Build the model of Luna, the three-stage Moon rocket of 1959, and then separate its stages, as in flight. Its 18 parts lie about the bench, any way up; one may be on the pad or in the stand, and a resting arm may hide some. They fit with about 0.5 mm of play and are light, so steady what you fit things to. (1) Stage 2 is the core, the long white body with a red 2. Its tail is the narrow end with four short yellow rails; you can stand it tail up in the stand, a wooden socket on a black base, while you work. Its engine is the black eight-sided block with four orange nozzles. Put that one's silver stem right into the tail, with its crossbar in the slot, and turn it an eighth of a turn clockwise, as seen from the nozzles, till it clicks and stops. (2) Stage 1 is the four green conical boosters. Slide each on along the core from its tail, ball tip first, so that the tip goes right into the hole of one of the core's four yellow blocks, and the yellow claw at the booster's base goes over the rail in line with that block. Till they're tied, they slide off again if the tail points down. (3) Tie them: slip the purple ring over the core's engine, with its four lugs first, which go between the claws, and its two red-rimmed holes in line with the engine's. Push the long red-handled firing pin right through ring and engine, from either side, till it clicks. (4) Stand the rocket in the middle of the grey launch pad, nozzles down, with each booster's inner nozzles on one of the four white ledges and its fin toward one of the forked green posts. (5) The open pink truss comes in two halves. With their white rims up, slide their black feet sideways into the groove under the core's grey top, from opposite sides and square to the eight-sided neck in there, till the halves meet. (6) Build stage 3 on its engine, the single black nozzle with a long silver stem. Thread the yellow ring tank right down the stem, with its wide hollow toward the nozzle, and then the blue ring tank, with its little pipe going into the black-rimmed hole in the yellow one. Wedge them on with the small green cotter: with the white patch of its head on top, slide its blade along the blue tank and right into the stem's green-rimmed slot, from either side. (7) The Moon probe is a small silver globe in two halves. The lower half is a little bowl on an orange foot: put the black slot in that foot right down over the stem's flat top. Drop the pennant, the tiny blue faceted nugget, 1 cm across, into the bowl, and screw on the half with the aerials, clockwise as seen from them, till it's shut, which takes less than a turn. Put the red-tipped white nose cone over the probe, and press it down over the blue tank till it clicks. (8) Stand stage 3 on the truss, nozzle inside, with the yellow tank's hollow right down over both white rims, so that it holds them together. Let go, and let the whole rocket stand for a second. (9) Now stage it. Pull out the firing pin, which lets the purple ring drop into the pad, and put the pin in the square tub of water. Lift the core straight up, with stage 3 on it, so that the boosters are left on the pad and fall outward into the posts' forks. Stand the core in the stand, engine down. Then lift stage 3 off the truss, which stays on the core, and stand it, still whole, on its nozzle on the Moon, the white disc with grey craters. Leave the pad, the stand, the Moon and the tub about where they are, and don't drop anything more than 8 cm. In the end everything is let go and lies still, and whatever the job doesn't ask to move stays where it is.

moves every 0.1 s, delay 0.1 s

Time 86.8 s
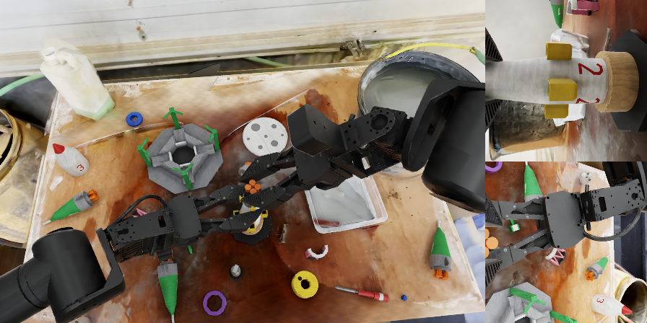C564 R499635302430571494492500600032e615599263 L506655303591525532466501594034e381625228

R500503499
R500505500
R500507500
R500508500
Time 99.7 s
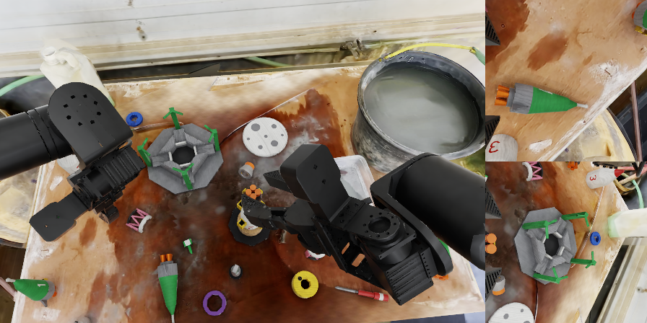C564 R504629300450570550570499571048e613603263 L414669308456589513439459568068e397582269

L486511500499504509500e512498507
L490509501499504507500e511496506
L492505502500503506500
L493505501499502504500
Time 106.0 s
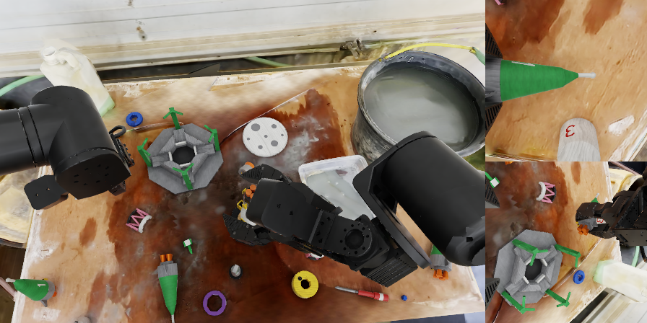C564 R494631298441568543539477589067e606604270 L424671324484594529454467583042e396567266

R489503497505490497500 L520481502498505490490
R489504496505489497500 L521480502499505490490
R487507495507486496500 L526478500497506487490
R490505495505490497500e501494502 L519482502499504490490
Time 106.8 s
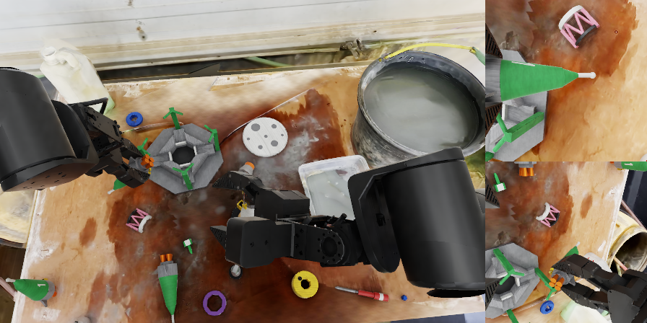C564 R485636295435568534504459591068e602604273 L443658323520596520461489592042e388563257

R488510494507486495500e505483502 L524480499498506486490
R487514490507483494500e506479503 L526477501499507484490
R490516492508484493500 L525477500499507483490
R489517492508484493500 L524479500498507483490
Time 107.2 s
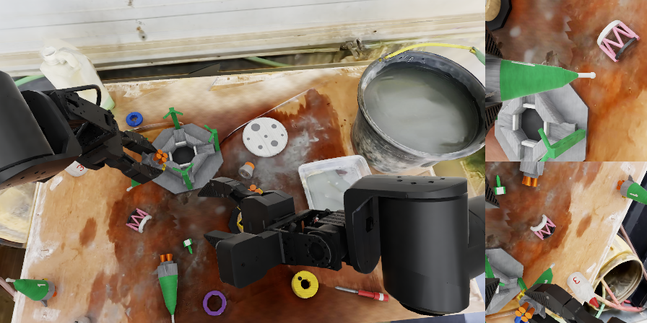C564 R480639292433569528483450585068e604599274 L454651322541590515469499595042e384564254

R488517491507483493500 L523480500498507483490
R490518493507483493500 L522481500499507484490
R490518493507484494500 L521482500499507484490
R489519493507484494500 L521483499499507484490
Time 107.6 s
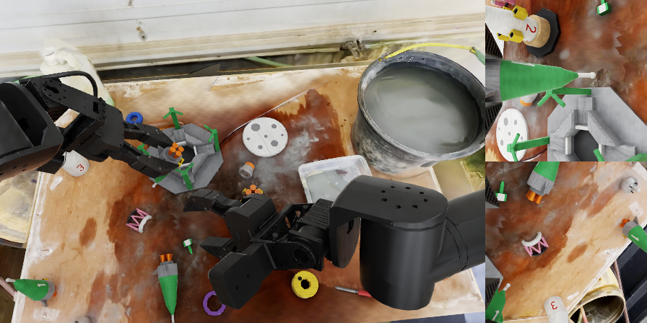C564 R475645289433572520459443571068e602593276 L465643321564577506482507598042e381568251

R489519493507483493500 L519484500500507484490
R489519493508483493500 L519485499500508483490
R489519494508484494500 L518486499500508484490
R490521493507484494500 L516487499500508484490
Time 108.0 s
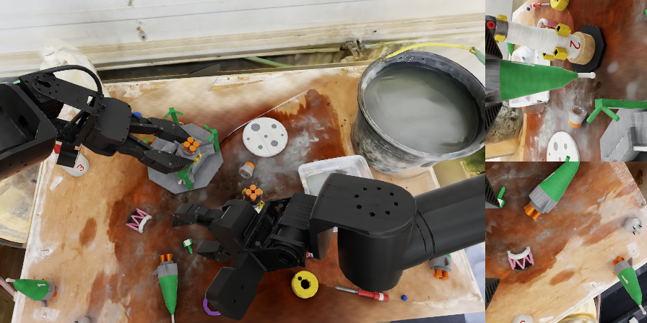C564 R470652285435575512439440552068e598590280 L474636320581559497496510599042e380573251

R490521493508484494500 L517487499500509484490
R490521493508483494500 L516489499501509485490
R490521492507483494500 L515489498502509485490e507522510
R491522495508484494500 L513492497502510485490e508524510
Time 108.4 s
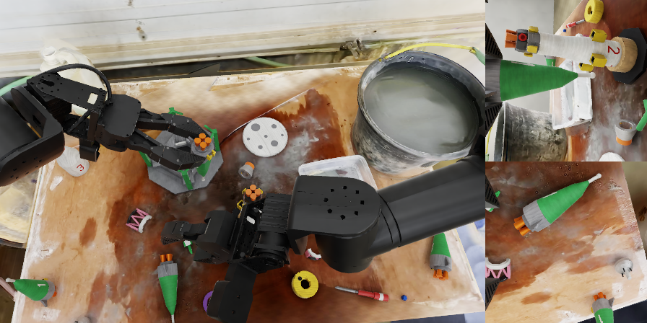C564 R466660282439579505425440528068e591588284 L482631319591539486512507599042e381580254

R491523494508483494500 L512494497503510485490
R492523493507484494500 L513503493502505492490
R493520495506487495500e482503507 L512510490
R495516496505490496500e485504505 L511509488501501499490
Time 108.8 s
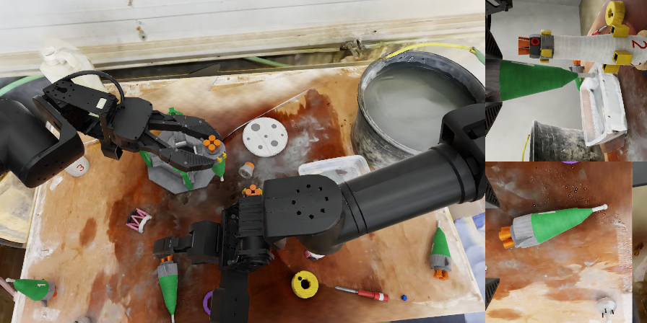C564 R463669279445583501417445503068e583586288 L488630317594525477523501597042e384587257

R497509497502495498500 L505505494
R498507497502496499500 L504505495
R497508498503495499500 L505504495
R497509497502494498500 L505505493
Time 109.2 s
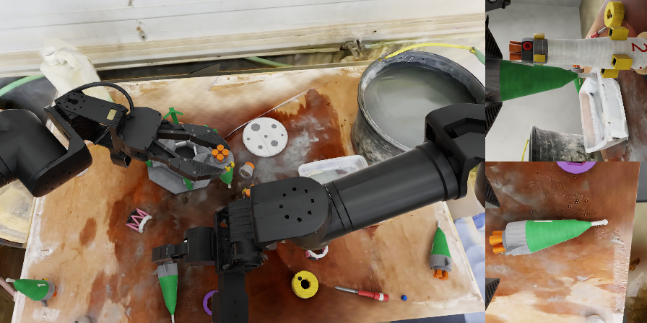C564 R462673277447585500416447493068e579587289 L491632314594525477524500597042e384588257

R497507498502495498500 L504504495
R498506500502496499500 L503503496
R498506498502497499500 L503503497
R498506499502497499500 L503504497
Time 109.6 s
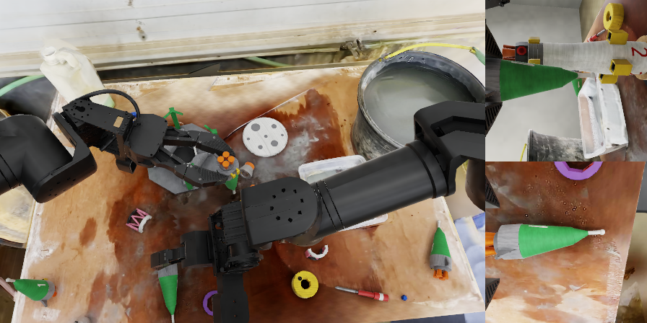C564 R461675276448586498415449486068e576587290 L493634311594525476524500597042e384589257

R498506498502496499500 L503504496
R499504500 L501502498
hold
hold
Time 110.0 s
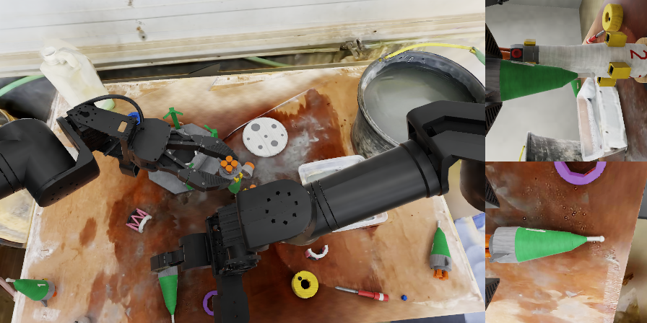C564 R461677276449586498415450482068e574587290 L494635310594525476524500597042e384589257

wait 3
L503502498
L506504496500500501490
L507505494
L505504495
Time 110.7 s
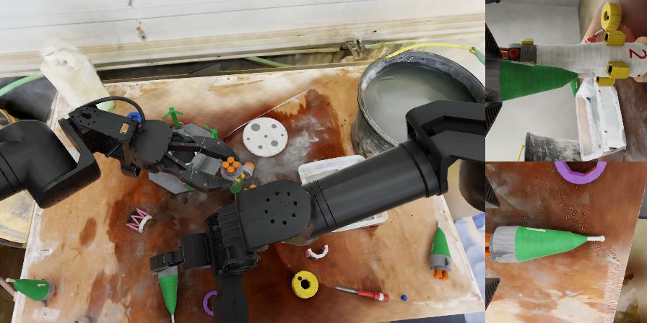C564 R461677276449586498415450482068e574587290 L495636310594525477524500597042e384589257

L505504495
L505504495500500501490
L504504496
L502504498
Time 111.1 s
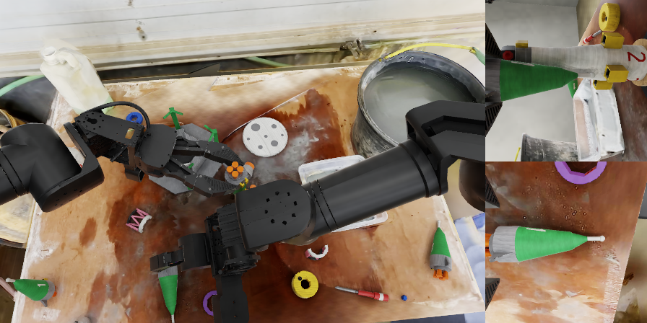C564 R461677276449586498415450482068e574587290 L497637308594526477524500597042e384590257

L502504499
L502505498
L502503499
L501502499
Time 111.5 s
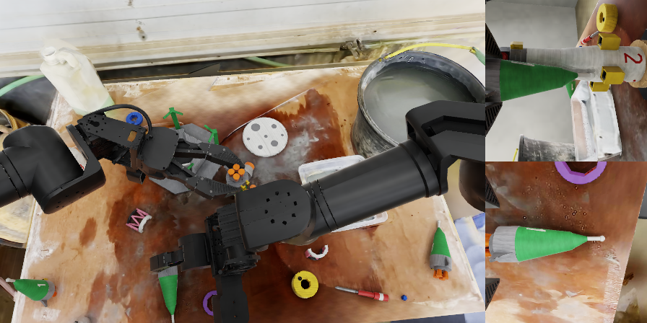C564 R461677276449586498415450482068e574587290 L497639308594526477524500597042e384590258

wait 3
L502501500
L502501500
L501504499
L501507500
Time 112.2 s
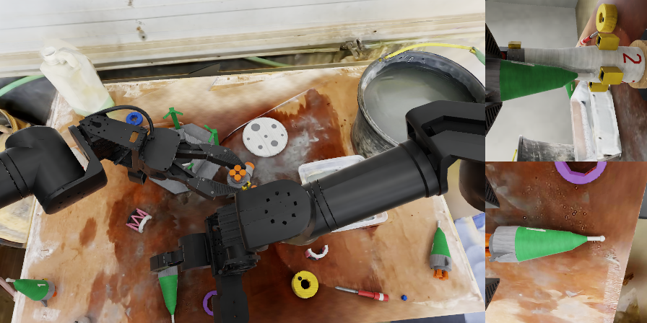C564 R461677276449586498415450482068e574587290 L498639307594526477524500597042e385590258

L501506500
L501505500
L500506500
L500506500
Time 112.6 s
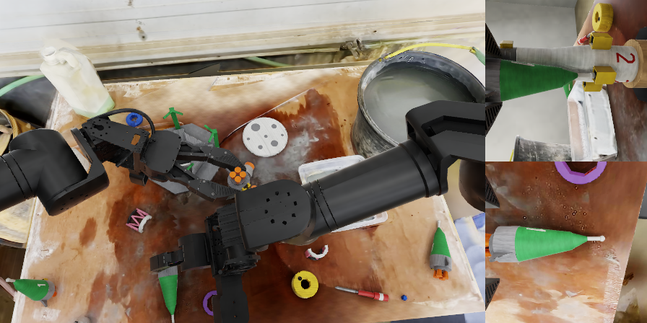C564 R461677276449586498415450482068e574587290 L498642308594526477524500597042e385591258

L500506500
L501506499
L501505500
L501503500
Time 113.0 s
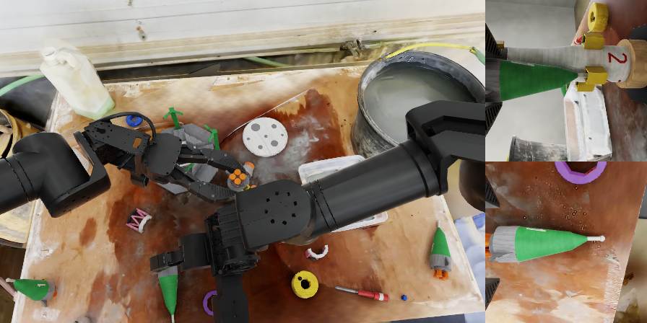C564 R461677276449586498415450482068e574587290 L498644307594526477524500597042e385592258

hold
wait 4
L500502500
L500504500
L500503500500500500518
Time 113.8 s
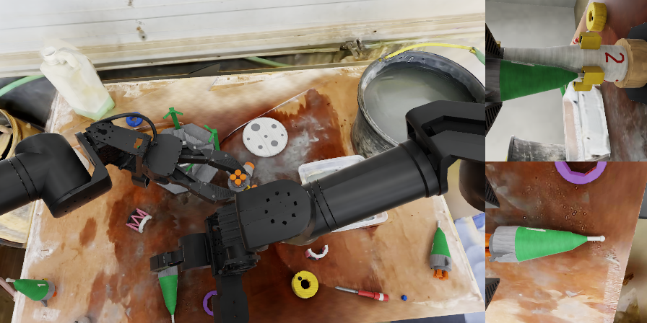C564 R461677276449586498415450482068e574587290 L498645308594526477524500597042e386593259

L500501500500500500518
L500500500500500500516
L499500500500500500508
hold
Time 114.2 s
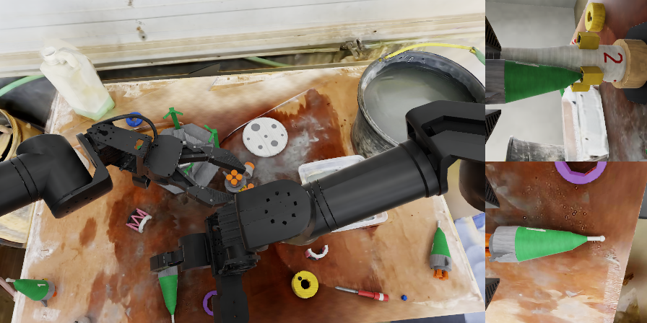C564 R461677276449586498415450482068e574587290 L498645307594526477524500597057e386593259

hold
hold
hold
L493493502
L486486504
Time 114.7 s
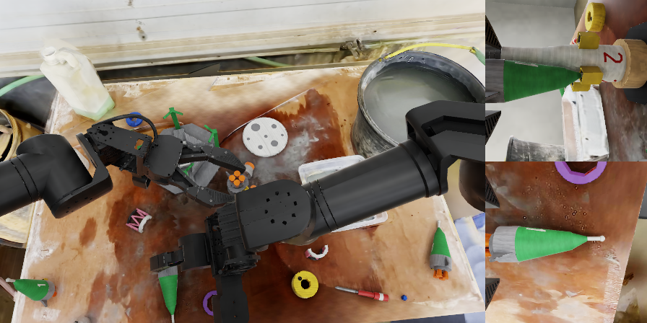C564 R461677276449586498415450482068e574587290 L498645307594526476524500597059e386593258

L483481507
L484480506
L484480506
L484480506
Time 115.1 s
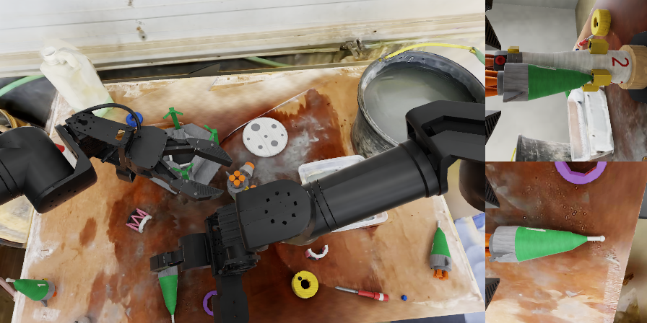C564 R461677276449586498415450482068e574587290 L491639309594526476524500597059e383590256

L490488504
L497495502
hold
hold
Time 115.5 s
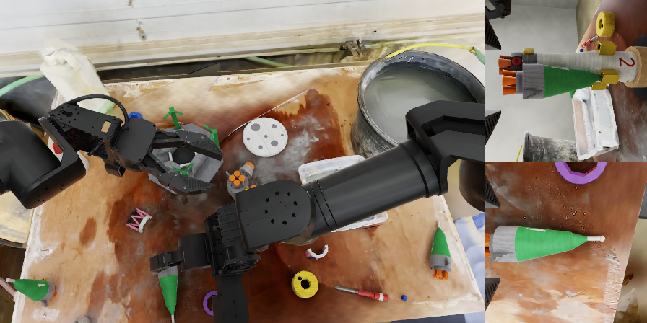C564 R461677276449586498415450482068e574587290 L488635310594526477524500597059e381589254

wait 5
R494508500
R490515500
R490517498
R494511498
R495509498
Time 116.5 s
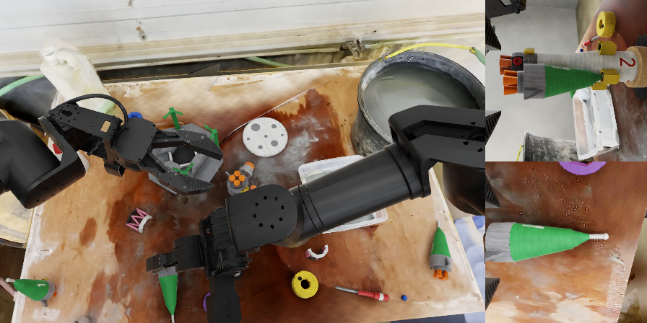C564 R457682276449586499415450481068e570590291 L488635310594526477524500597059e381589254

R495509499
R496510499
R496508499
R497508499
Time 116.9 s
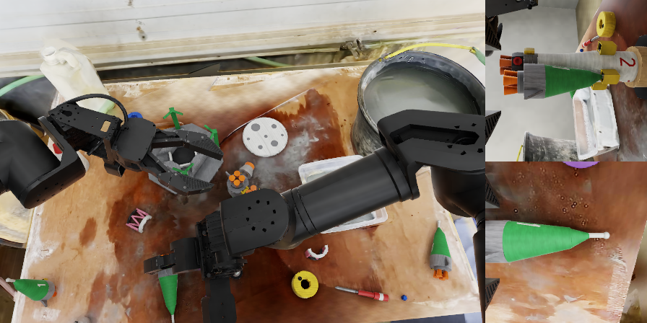C564 R455685276449586499415450481068e567592291 L488635310594526477524500597059e381589254

R496507499
R498506499
R498504499e500509498
R499504499e501510498
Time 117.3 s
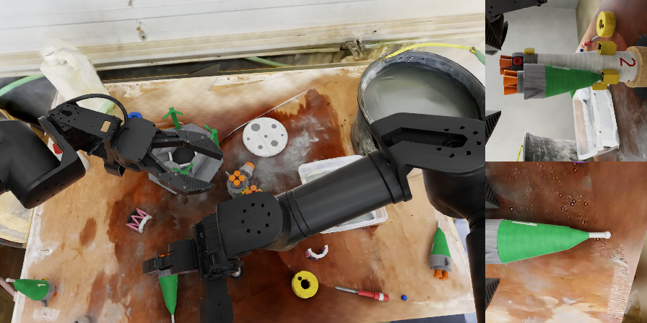C564 R454687276449586499415450481068e566593291 L488635310594526477524500597059e381589254

R499502500499500500460
R501502500499500499460
R502502500499500499460
R501501499499500500460
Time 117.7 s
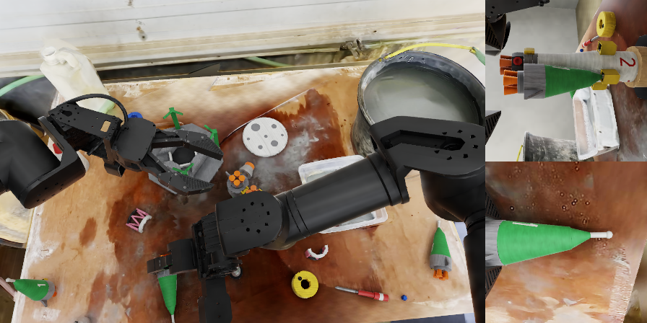C564 R454688276449586498415450481042e566595290 L488635310594526477524500597059e381589254

R501501499500500500460
R501501499500500500460
hold
hold
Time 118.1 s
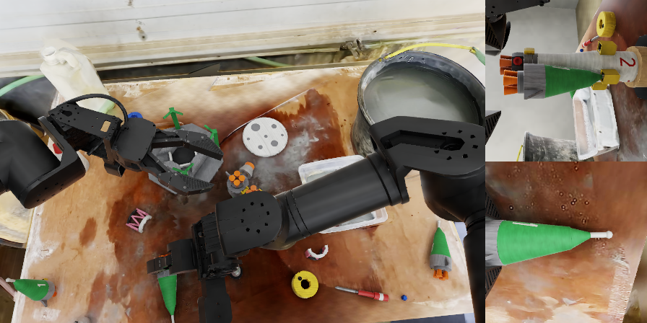C564 R454688276449586498416450481042e566596290 L488635310594526477524500597059e381589254

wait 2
Re506513496
Re511526491
Re512533488
Re511535486
Re511537483
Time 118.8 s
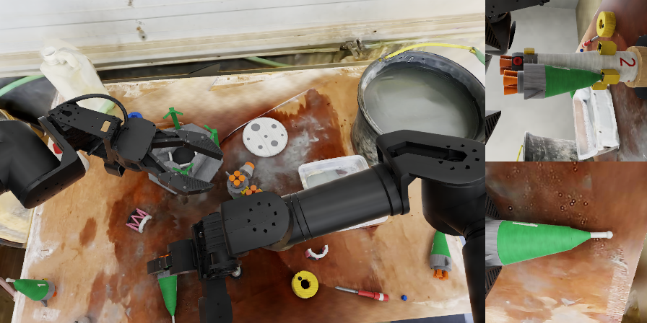C564 R454688275449586498416450481042e570603287 L488635310594526477524500597059e381589254

R501501503e511540480
R502501504e510542477
R503501505e508542474
R504502506e506542472
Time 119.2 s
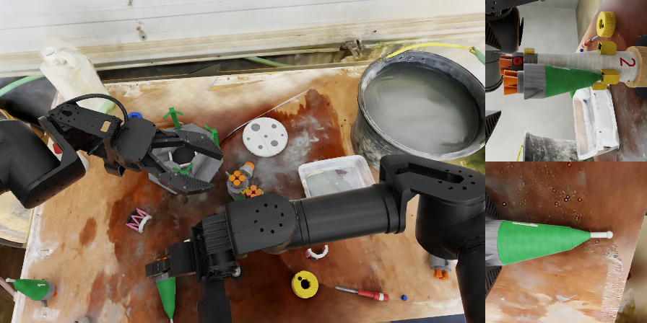C564 R453687274449586497416449480042e572615282 L488635310594526477524500597059e381589254

R504502507e503541470
R505503506e500541469
R505503505e497539467
R504503503e494539466
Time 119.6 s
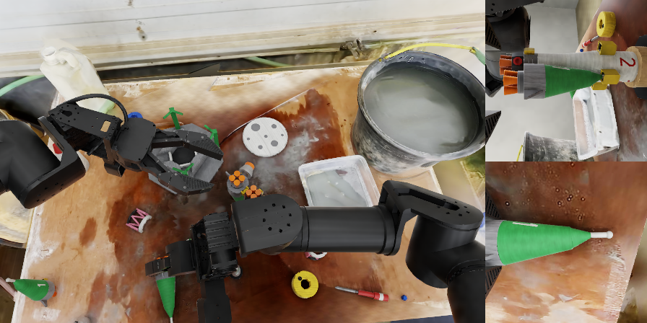C564 R453687274449586497416449480042e573627274 L488635310594526477524500597059e381589254

R505503504e491537464
R506504504e489535463
R506505504e486533463
R506505503e483531462
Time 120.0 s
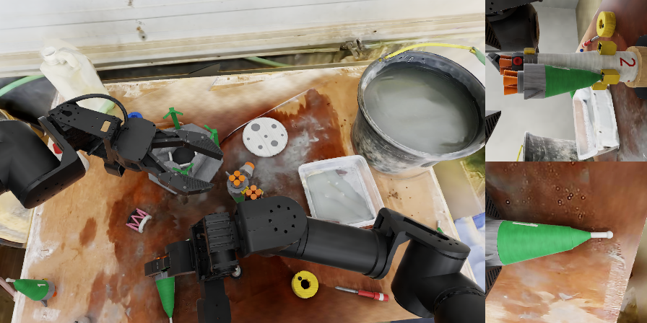C564 R453687275449586497416449480042e570638264 L488635310594526477524500597059e381589254

R506504504e480529462
R506504504e477526462
R505505503e474524462
R505505502e474520465
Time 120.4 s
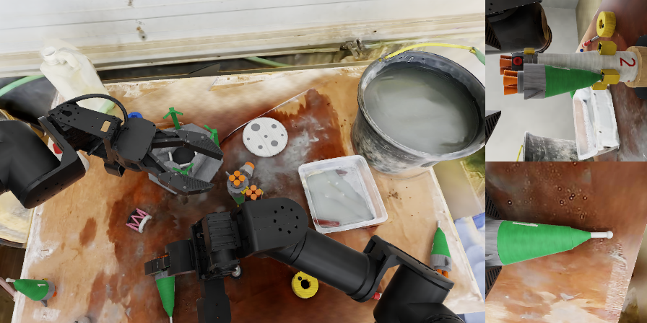C564 R453687275449586498416449480042e565646254 L488635310594526477524500597059e381589254

R505505501
R505504502
R505504502
R503502501
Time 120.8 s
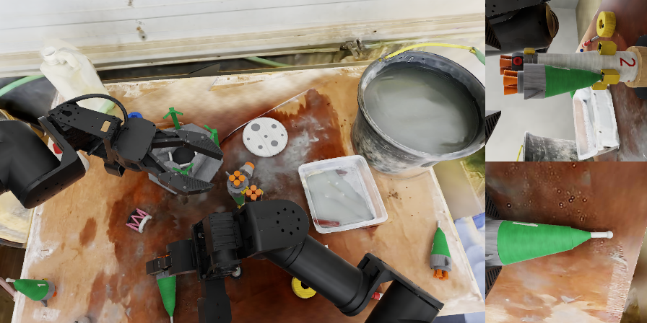C564 R453687275449586498416449481042e561649248 L488635310594526477524500597059e381589254

R502502500
R502502500
R501502500
R501501500
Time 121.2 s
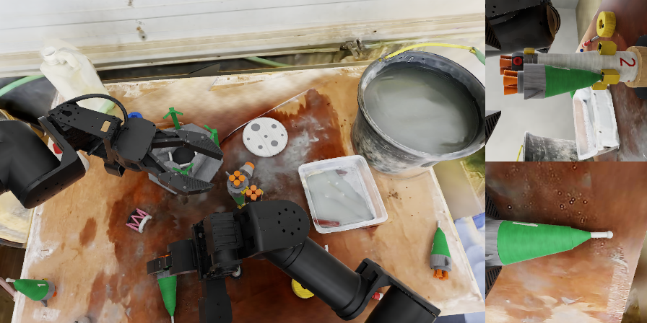C564 R453688275449586498416449481042e560650246 L488635310594526477524500597059e381589254

hold
hold
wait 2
R501489500 L507486495494500494510
R501477500 L513471490489501488510
